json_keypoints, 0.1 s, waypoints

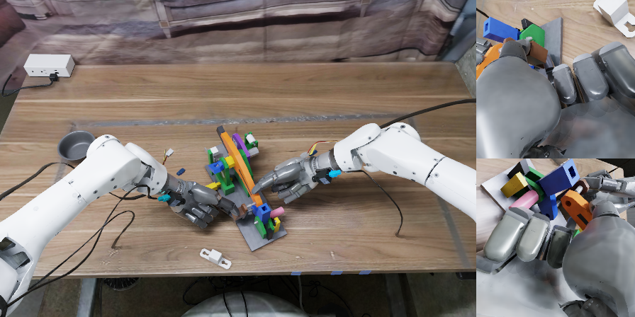R 477 -23 99, -52 84 -18, -36 -3 93, 26, tips -42 -143 235, -41 -182 236, -14 -141 137, 7 -140 130, 21 -146 122. L 434 25 67, -54 -82 -19, 17 12 -98, 25, tips -58 153 218, -59 188 219, -25 149 131, -6 151 126, 10 156 118. Camera 37 28 877, 57 -1 -82, -3 -100 0
{"right": {"points": [539.0, -123.5, 120.3, 484.8, -22.7, 77.7, 468.3, -23.9, 120.5], "thumb": [-41.9, -143.4, 235.4], "index": [-40.7, -182.0, 235.7], "middle": [-13.6, -141.1, 136.8], "ring": [7.0, -139.8, 130.2], "little": [20.8, -146.3, 122.0]}, "left": {"points": [499.6, 123.0, 89.5, 438.1, 27.6, 44.5, 430.6, 22.3, 88.6], "thumb": [-58.3, 153.1, 218.3], "index": [-59.3, 188.2, 219.2], "middle": [-24.9, 149.4, 130.6], "ring": [-5.8, 150.9, 125.7], "little": [10.2, 155.9, 118.1]}}

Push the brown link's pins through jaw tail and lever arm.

{"right": {"points": [539.6, -122.6, 120.9, 480.8, -22.1, 90.0, 473.6, -22.6, 108.7], "thumb": [-42.1, -143.2, 235.4], "index": [-40.7, -181.9, 235.7], "middle": [-13.6, -141.1, 136.7], "ring": [7.0, -139.8, 130.1], "little": [20.8, -146.2, 122.1]}, "left": {"points": [500.6, 122.8, 89.9, 436.5, 26.2, 57.1, 433.0, 23.9, 77.1], "index": [-59.2, 187.9, 219.1]}}
